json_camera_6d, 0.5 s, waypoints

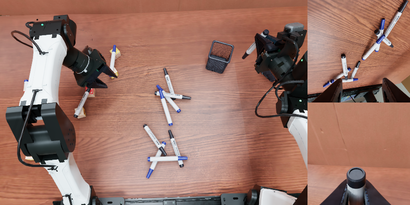R 298 -177 718, -32 -80 50, 94 -21 25, 14. L -140 -70 797, 58 35 74, 70 -67 -23, 40. Camera 896, -3 -35 -94
{"right": {"position": [0.298, -0.177, 0.718], "rotation": [0.097, -0.554, -0.827, 0.943, -0.214, 0.254], "gripper": 0.014}, "left": {"position": [-0.140, -0.070, 0.797], "rotation": [-0.419, -0.650, 0.634, 0.702, -0.675, -0.229], "gripper": 0.040}}

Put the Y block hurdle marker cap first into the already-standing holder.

{"right": {"position": [0.438, -0.210, 0.747], "rotation": [0.002, -0.623, -0.782, 0.997, 0.064, -0.049], "gripper": 0.009}, "left": {"position": [-0.234, -0.050, 0.825], "rotation": [0.199, -0.925, 0.322, 0.972, 0.144, -0.187], "gripper": 0.041}}
